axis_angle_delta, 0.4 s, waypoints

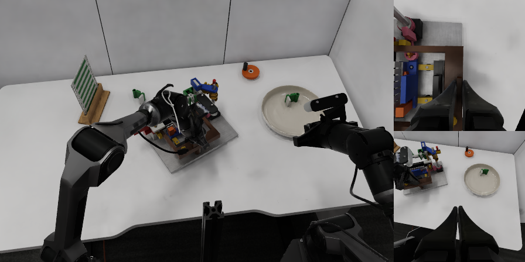R 199 -271 300, 68 16 -71, 21 -98 -2, 0. L 333 -35 87, 9 -35 -93, -88 -46 9, 7. Camera -291 43 1039, 57 -6 -82, -10 -99 0

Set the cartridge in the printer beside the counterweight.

right position: 0.0 0.0 0.0; rotation: -0.94 0.27 0.21 0.1
left position: -0.2 -0.1 -0.6; rotation: 0.48 -0.88 0.01 2.6; gripper: 0.0
